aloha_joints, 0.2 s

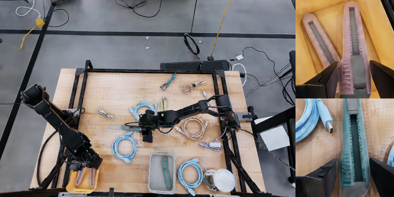R joints 5 120 72 -5 3 7, -25 44 12, 1 59 -81, 100 -3 -1, 38. L joints -44 83 46 -43 23 62, -233 326 60, -39 17 -91, 32 95 3, 35. Camera -295 4 1033, 41 1 -91, 2 -100 0
[-0.774, 1.456, 0.803, -0.753, 0.403, 1.084, 0.44, 0.084, 2.103, 1.255, -0.085, 0.058, 0.123, 0.48]

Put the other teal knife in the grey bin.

[-0.775, 1.456, 0.802, -0.752, 0.402, 1.084, 0.61, 0.084, 2.103, 1.250, -0.081, 0.059, 0.125, 0.00]
